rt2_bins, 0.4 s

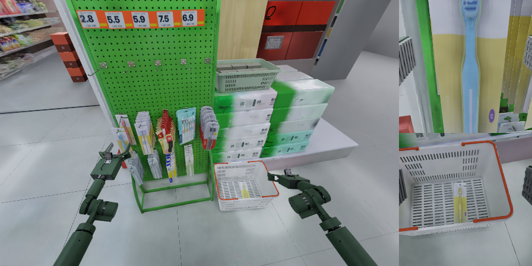R 665 -424 593, 74 -1 -67, -2 -100 0, 85. L 744 430 747, 100 0 0, 0 -100 0, 84. Base. Camera 110 2 1343, 77 1 -63, 1 -100 0

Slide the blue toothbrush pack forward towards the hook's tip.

0 128 128 128 128 128 128 0 113 128 128 128 128 128 0 128 128 128
